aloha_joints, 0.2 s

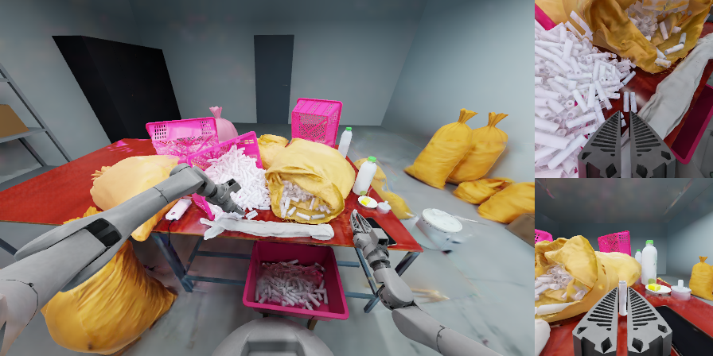R joints -52 -42 -37 -62 47 48 -12, 607 -408 65, 100 -6 2, -6 -100 1, 17. L joints 7 43 47 -89 -20 55 -39, 648 152 56, 38 -38 -85, -79 -61 -8, 18. Base. Camera 46 24 659, 83 0 -55, 0 -100 0
[0.126, 0.746, 0.814, -1.548, -0.352, 0.966, -0.686, 0.15, -0.913, -0.732, -0.649, -1.088, 0.824, 0.836, -0.203, 0.14, 0.000, 0.000, 0.000]

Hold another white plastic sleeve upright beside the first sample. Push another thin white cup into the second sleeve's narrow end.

[0.126, 0.746, 0.814, -1.545, -0.352, 0.962, -0.687, 0.16, -0.878, -0.669, -0.655, -0.974, 0.830, 0.878, -0.150, 0.03, 0.000, 0.000, 0.000]
